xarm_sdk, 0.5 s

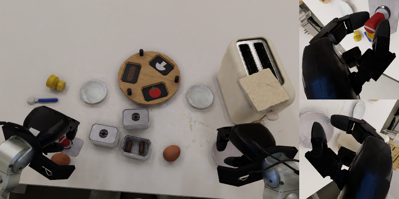R 200 -186 108, -10 19 -98, 90 43 -1, 19, tips 5 72 130, 4 99 126, -40 44 61. L 206 216 113, -5 2 -100, -84 54 5, 18, tips -2 -74 129, -2 -98 132, -41 -42 56. Camera 50 -8 677, 45 3 -89, 6 -100 0
right.set_servo_cartesian([200.3, -185.7, 107.7, -179.6, -12.3, 115.1])
right.set_gripper_position(176)
right.move_thumb(5.4, 71.9, 129.6)
right.move_index(4.0, 98.6, 125.6)
right.move_middle(-40.2, 44.5, 60.8)
left.set_servo_cartesian([206.4, 215.8, 113.2, 177.0, -0.4, -122.7])
left.set_gripper_position(162)
left.move_thumb(-1.7, -74.4, 129.4)
left.move_index(-2.1, -97.8, 132.1)
left.move_middle(-40.8, -41.8, 55.8)

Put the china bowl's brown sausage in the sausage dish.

right.set_servo_cartesian([197.6, -220.8, 111.1, -179.9, -14.2, 104.4])
right.set_gripper_position(243)
right.move_index(4.1, 98.4, 125.5)
left.set_servo_cartesian([206.4, 215.9, 113.2, 176.9, -0.4, -122.7])
left.set_gripper_position(0)
left.move_thumb(-1.6, -75.1, 129.0)
left.move_index(-2.1, -97.9, 132.1)
